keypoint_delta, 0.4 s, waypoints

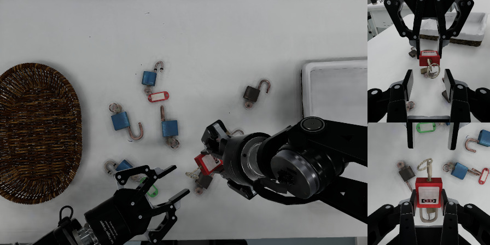R 43 578 -2, -34 94 0, -50 -18 85, 38. L -25 561 -40, 79 35 50, 47 17 -87, 46. Camera 703, -2 99 12, 100 2 0

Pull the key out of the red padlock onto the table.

R501500501480494534519507470 L531510519497499505502500497
